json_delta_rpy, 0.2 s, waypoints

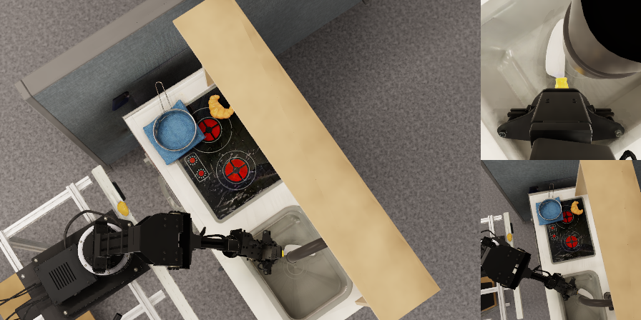R 308 -195 -33, 26 -16 -95, -51 -86 0, 25. Camera 206 -221 1662, 9 15 -99, 85 -53 0

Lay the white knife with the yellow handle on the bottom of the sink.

{"arm": {"position": {"x": 1.9, "y": -1.1, "z": -10.0}, "rotation": {"roll": -0.4, "pitch": 0.1, "yaw": -0.4}, "grip": 0.00}}
